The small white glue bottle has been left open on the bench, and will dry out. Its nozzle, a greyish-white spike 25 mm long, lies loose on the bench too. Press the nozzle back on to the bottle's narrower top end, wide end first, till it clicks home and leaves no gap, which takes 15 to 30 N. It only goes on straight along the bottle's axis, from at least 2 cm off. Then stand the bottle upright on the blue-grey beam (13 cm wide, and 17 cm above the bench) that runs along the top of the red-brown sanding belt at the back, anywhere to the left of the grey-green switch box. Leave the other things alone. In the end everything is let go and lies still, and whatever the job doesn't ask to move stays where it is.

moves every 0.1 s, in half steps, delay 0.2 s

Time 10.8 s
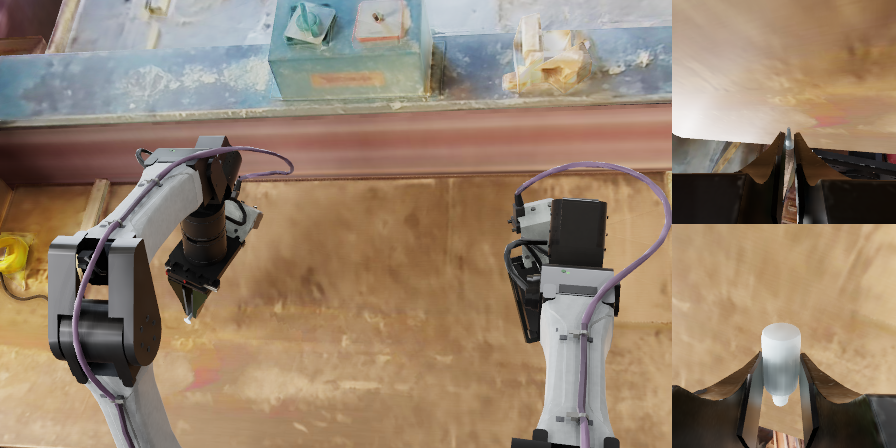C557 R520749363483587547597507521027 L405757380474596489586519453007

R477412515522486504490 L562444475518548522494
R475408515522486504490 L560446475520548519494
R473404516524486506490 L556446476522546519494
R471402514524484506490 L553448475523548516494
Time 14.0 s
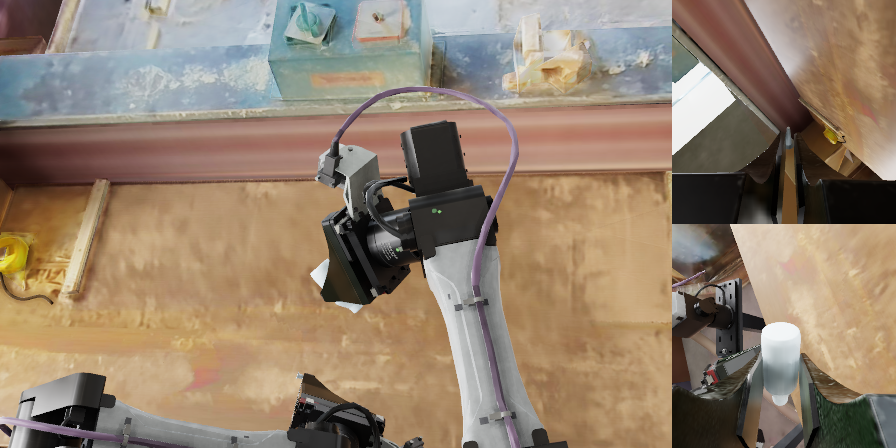C557 R459710359414550514541549577027 L451737342502556583455574450007

R428516451477470521490 L515462471526534489494
R436514455478474518490 L514462475524532489494
R441514452476476519490 L514460475525532487494
R448512454478478517490 L514458475525530485494
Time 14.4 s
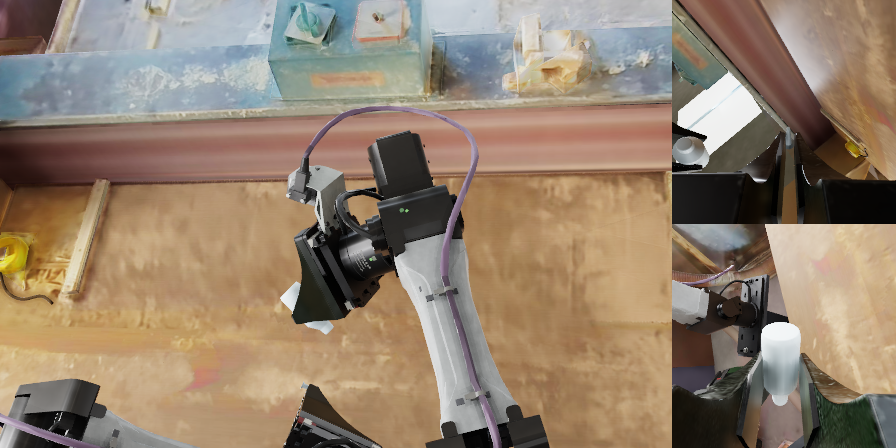C557 R449714354411545498528559576027 L453735337516550585448577464007

R453512457478480517490 L512460476523530485494
R466508466481484514490 L510462485519522485494
R473504470483486513490 L506464490515518486494
R478500473485488512490 L506464490515516486494
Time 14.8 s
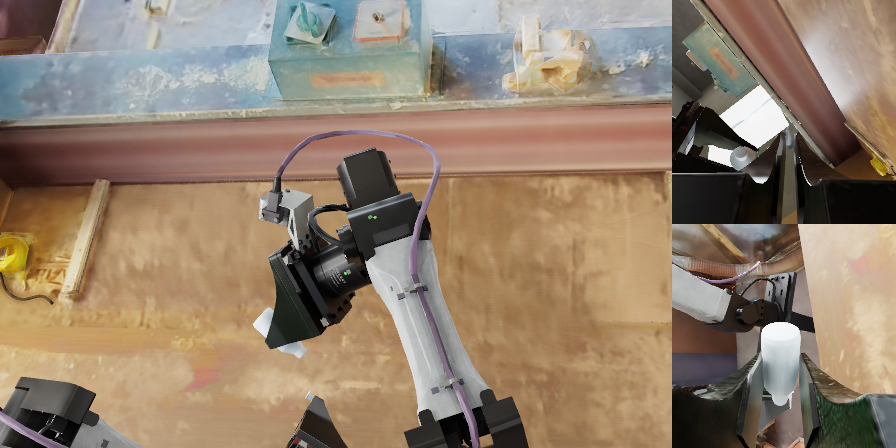C557 R441718349409540486518567572027 L454734333528542586445581479007

R477498475487488512490 L504466491513516486494
R477496475489490511490 L504468491513514488494
R477494477490490509490 L502468493511512487494
R485492481492492508490 L503470495509510489494
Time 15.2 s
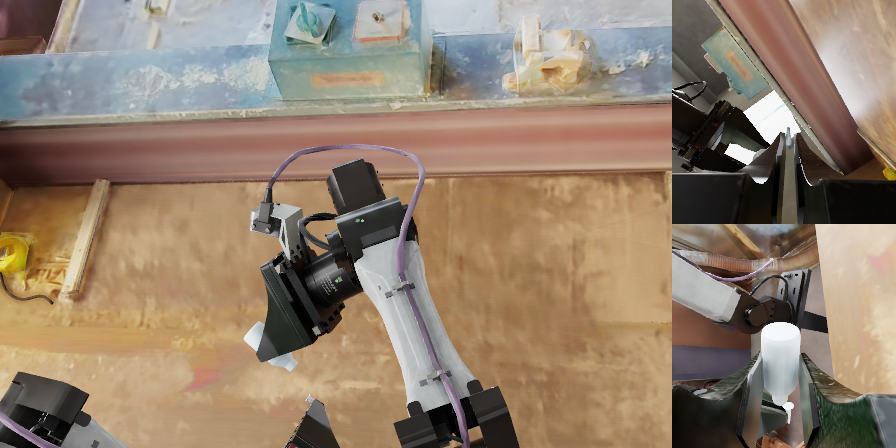C557 R438720346409537480514572568027 L454733332534539586445582485007

R487494483490494509490 L498468499509510487494
R487494483490494509490 L494466500509512489494
R486494481490492509490 L490464501511514489494
R487496483489494507490 L494466500509512489494
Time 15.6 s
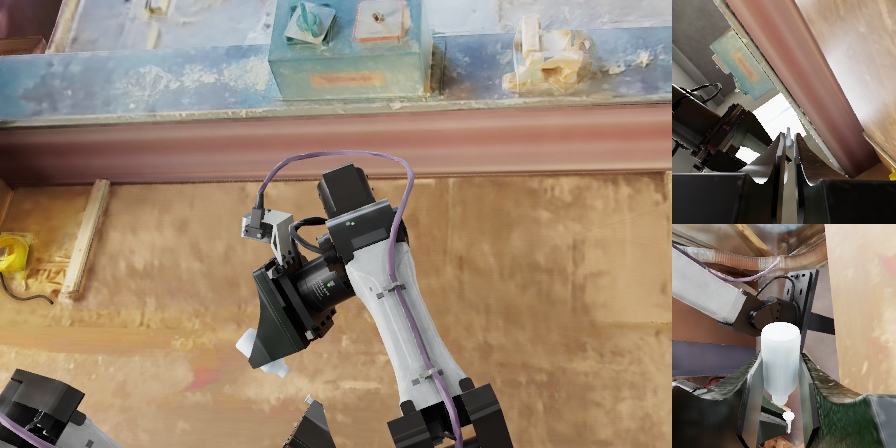C557 R437720345409535478512573567027 L454732332537537585445583488007

R489496484491494507490 L498468501508508490494
R494492487493496506490 L502472499508506492494
R495490489493496506490 L502474499508504492494
R495490489493496506490 L501474498506504490494
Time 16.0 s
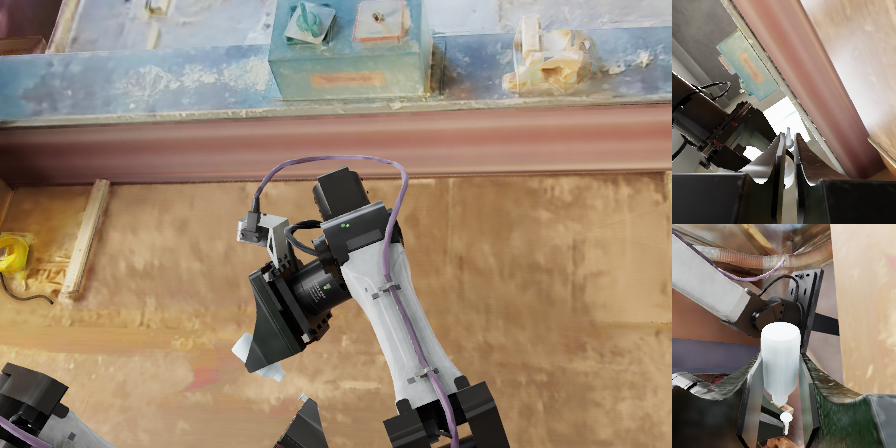C557 R436721344409534476511574566027 L453731332540535584446584491007

R495490489493496506490 L501476498506504490494
R497492490495496505490 L500478500506504492494
R498494492 L498482501505502495494
R499496496 L498490501
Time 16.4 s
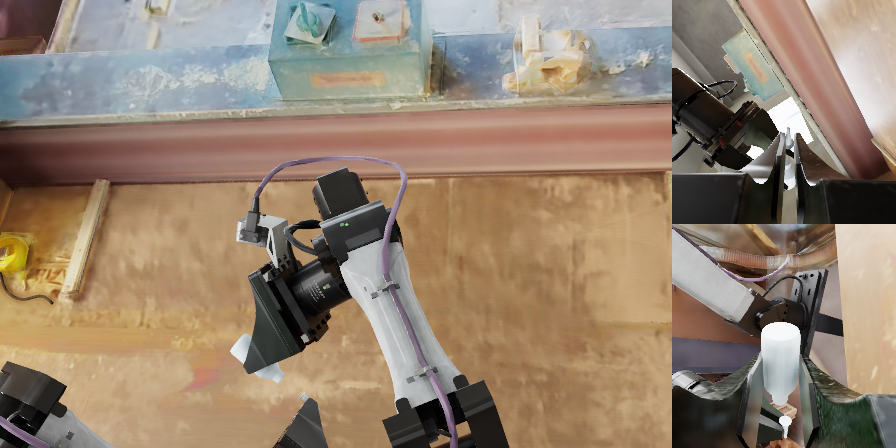C557 R435720343409532474509576564027 L453729332543533584448585493007

L498496501
hold
hold
hold
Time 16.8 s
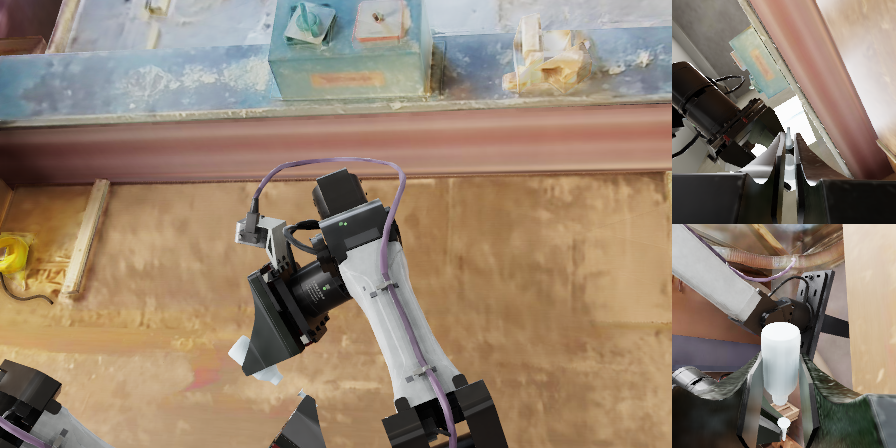C557 R435720343409531473507576564027 L453727332544531585448586496007

hold
L499500498
L498500494
L498498492498500499494
L498498492
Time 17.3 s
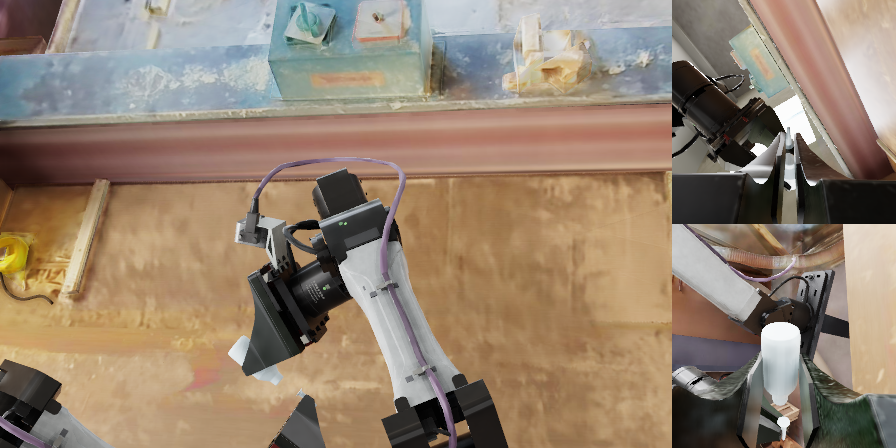C557 R435720343409531473507577564027 L452727332544531585449586495007

L500498494
L501500496
hold
L503500497
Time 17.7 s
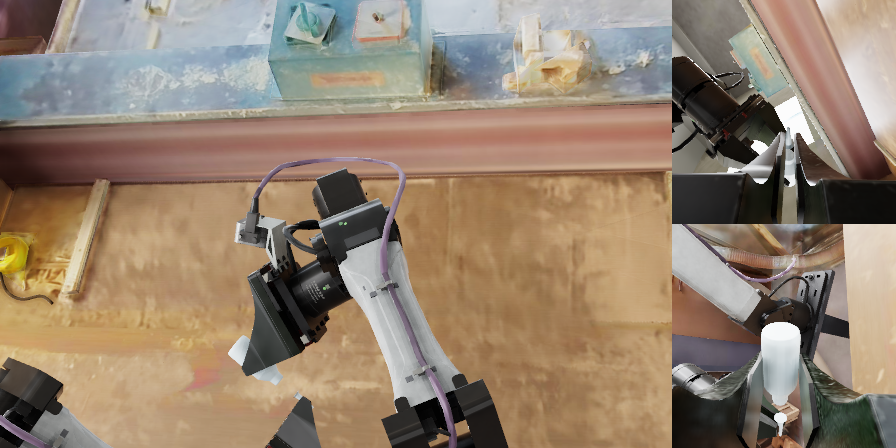C557 R435720343409531473507577564027 L452727331544530584450586495007

L505500496
L503502497
hold
hold
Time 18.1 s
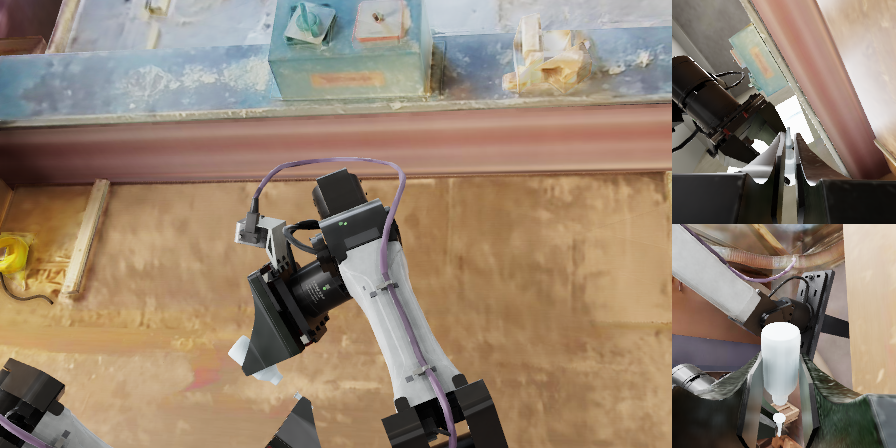C557 R435720343409531473507577564027 L452727331544530585450586495007

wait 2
L499500502498498499494
L495498505497496497494
L494498508495494495494
L492496508495494495494
L492496508495496495494
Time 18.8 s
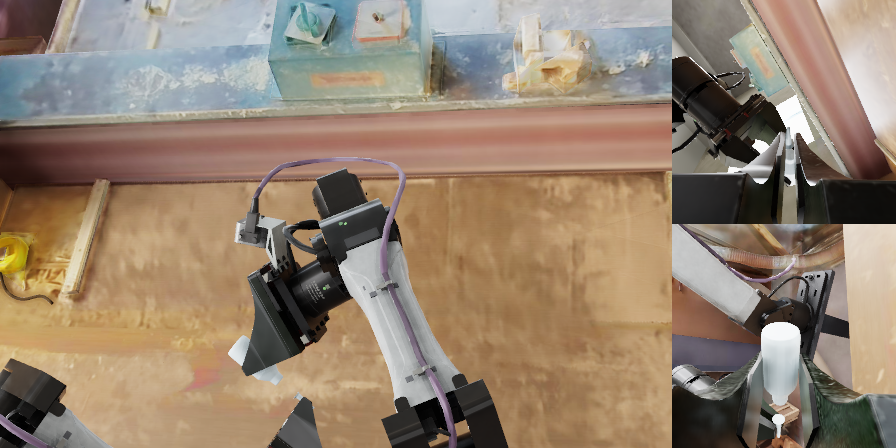C557 R435720343409531473507577564027 L452726331544530585450586495007

L491496511495494495494
L489496511494494493494
L489496511495494495494
L487496512497496497494
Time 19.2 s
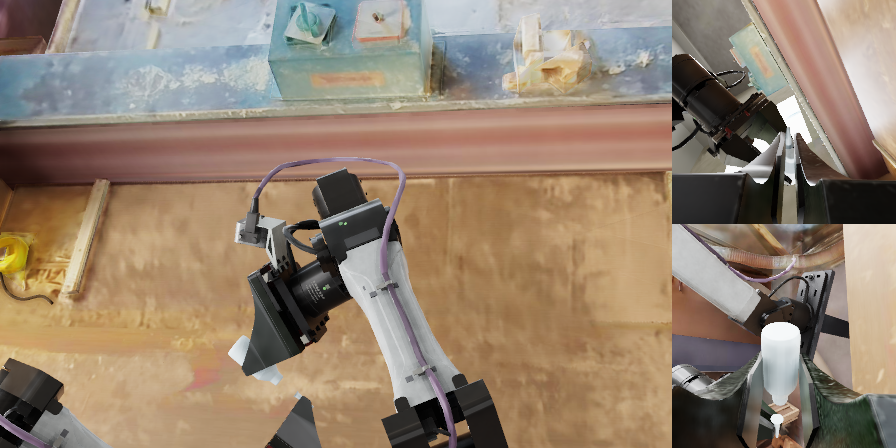C557 R435720343409531473507577564027 L452726331544530585451587494007

L487496512
L485496512498498501494
L483496513501500504494
L483496513504500505494
